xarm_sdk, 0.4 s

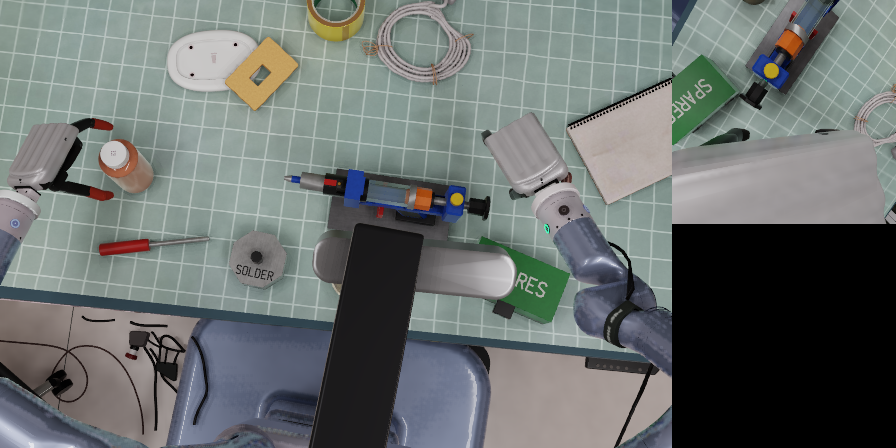R 473 -194 201, 3 20 -98, 82 55 14, 69, tips -14 49 150, -28 131 147, -27 76 81, -46 82 80, -64 89 75. L 419 395 160, 20 -82 -53, 98 15 13, 91, tips 14 37 146, 26 144 144, 26 80 79, 43 82 74, 61 89 69. Camera 141 7 1386, 18 2 -98, 13 -99 0
right.set_servo_cartesian([473.0, -194.4, 200.7, 172.1, -8.4, 124.8])
right.set_gripper_position(578)
right.move_thumb(-13.6, 49.3, 149.9)
right.move_index(-27.7, 131.4, 147.4)
right.move_middle(-27.2, 76.3, 81.2)
right.move_ring(-45.8, 82.5, 79.5)
right.move_little(-63.5, 88.9, 74.9)
left.set_servo_cartesian([418.9, 394.7, 159.7, 165.8, 56.6, 86.9])
left.set_gripper_position(762)
left.move_thumb(13.5, 37.4, 146.1)
left.move_index(26.4, 143.9, 144.4)
left.move_middle(26.0, 79.6, 78.9)
left.move_ring(43.3, 81.6, 74.3)
left.move_little(61.2, 89.2, 69.3)

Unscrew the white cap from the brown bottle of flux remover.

right.set_servo_cartesian([473.1, -194.6, 200.9, 172.0, -8.4, 124.9])
right.set_gripper_position(557)
right.move_thumb(-13.6, 49.2, 149.9)
right.move_index(-27.7, 131.5, 147.4)
left.set_servo_cartesian([411.2, 438.1, 109.8, 178.6, 65.5, 110.4])
left.set_gripper_position(806)
left.move_thumb(13.5, 38.1, 146.1)
left.move_index(26.5, 143.3, 144.5)
